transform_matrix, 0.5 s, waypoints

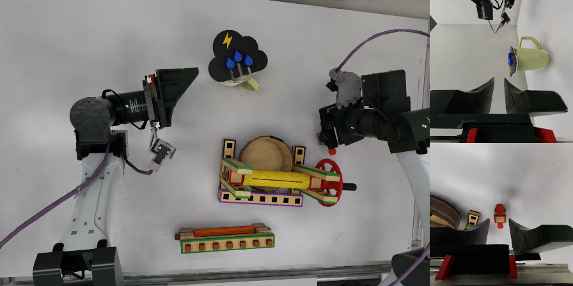R 452 -201 52, 8 6 -100, 37 -93 -2, 48. L 543 168 166, 21 -98 0, 1 0 -100, 22. Camera 449 208 702, -5 -17 -98, 4 -99 16
right matrix: 0.925 0.371 0.080 0.452 0.367 -0.928 0.055 -0.201 0.095 -0.022 -0.995 0.052; gripper: 0.048
left matrix: -0.978 0.013 0.208 0.543 -0.208 0.004 -0.978 0.168 -0.013 -1.000 -0.002 0.166; gripper: 0.022

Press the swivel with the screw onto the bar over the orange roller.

right matrix: 0.926 0.371 0.067 0.445 0.369 -0.929 0.032 -0.205 0.074 -0.005 -0.997 0.060
left matrix: -0.978 0.013 0.208 0.543 -0.207 0.004 -0.978 0.168 -0.014 -1.000 -0.001 0.166
